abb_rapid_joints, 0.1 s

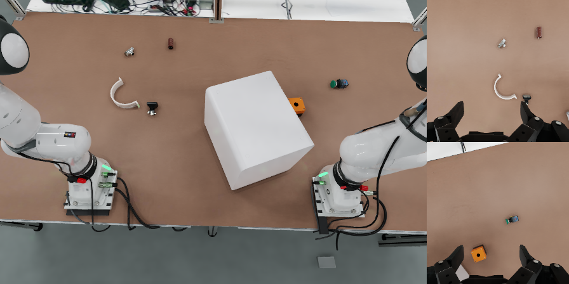R joints 0 0 -2 -87 0 90 10, 562 -546 497, 5 -3 -100, -21 -98 2, 89. L joints 1 -2 -7 -89 3 87 -7, 541 493 492, 0 3 -100, 3 -100 -3, 89. Camera -303 7 1066, 41 0 -91, 3 -100 1
T_ROB_R: MoveAbsJ [-0.3,-0.3,-2.1,-87.3,-0.2,90.0,10.3], vmax, fine, tool0;
T_ROB_R: g_MoveTo 88.6;
T_ROB_L: MoveAbsJ [0.8,-2.0,-6.8,-89.1,2.6,87.4,-6.7], vmax, fine, tool0;
T_ROB_L: g_MoveTo 89.2;

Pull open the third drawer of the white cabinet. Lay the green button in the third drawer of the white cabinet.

T_ROB_R: MoveAbsJ [-0.6,-1.2,-2.5,-90.8,0.1,92.3,12.9], vmax, fine, tool0;
T_ROB_R: g_MoveTo 66.3;
T_ROB_L: MoveAbsJ [0.3,-3.5,-7.1,-93.8,-1.7,89.4,-4.6], vmax, fine, tool0;
T_ROB_L: g_MoveTo 47.8;
